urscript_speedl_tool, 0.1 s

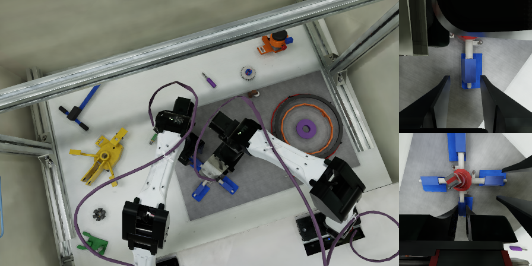R 82 923 85, -32 86 -39, -77 0 64, 17. L -19 899 96, 10 99 -12, -64 -3 -77, 43. Camera 956, 0 98 19, 100 0 0

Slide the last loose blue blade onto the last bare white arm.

speedl(in_tool([0.000, 0.000, 0.000, 0.00, 0.00, 0.00]), a=5) # right
rq_move(255) # right
speedl(in_tool([0.000, 0.000, 0.000, 0.00, 0.00, 0.00]), a=5) # left
rq_move(129) # left
